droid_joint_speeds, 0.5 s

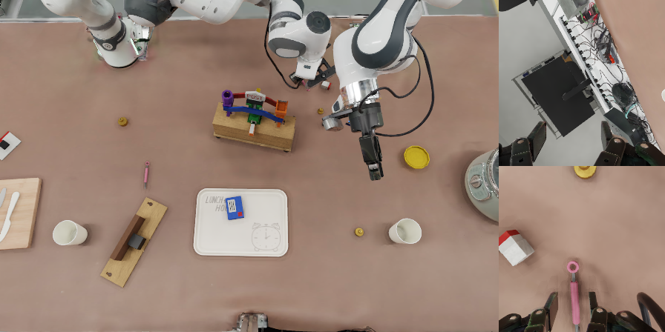R joints 55 56 29 -74 -19 125 53, 139 200 26, -16 3 -99, 53 -84 -11, 34. L joints -38 -1 8 -132 113 137 -13, 622 314 326, 94 19 -29, -35 45 -82, 60. Camera 852 20 1050, -33 -2 -94, -1 100 -2

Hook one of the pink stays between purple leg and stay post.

[0.00, -0.01, 0.00, -0.01, 0.00, 0.02, 0.00, 0.59, 0.00, 0.00, 0.00, 0.00, 0.00, 0.00, 0.00, 0.29]
